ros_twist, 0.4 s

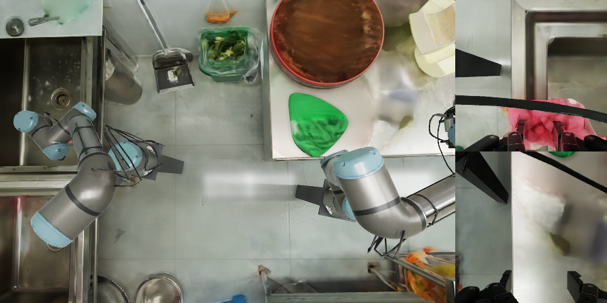R 328 -706 224, 0 0 -100, 98 21 0, 70. L 49 756 65, 0 0 -100, -20 98 1, 35. Camera 6 3 1378, 8 5 -100, 20 -98 -4

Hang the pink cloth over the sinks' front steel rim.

right_twist: {linear: {x: 0.000, y: 0.000, z: 0.000}, angular: {x: 0.00, y: 0.00, z: 0.00}}
right_gripper: {position: 0.070}
left_twist: {linear: {x: 0.005, y: -0.023, z: -0.002}, angular: {x: 0.00, y: 0.00, z: 0.00}}
left_gripper: {position: 0.000}
